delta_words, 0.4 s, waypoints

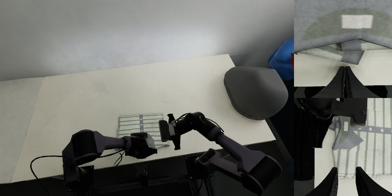R 76 793 261, -46 89 3, -14 -11 98, 22. L -47 951 198, -4 100 -2, 100 4 7, 0. Camera 968, -1 86 51, 100 2 0

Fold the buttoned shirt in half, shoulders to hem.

R up 3 tipaway 1 close 1 L right 2 up 1 away 13 tipright 1
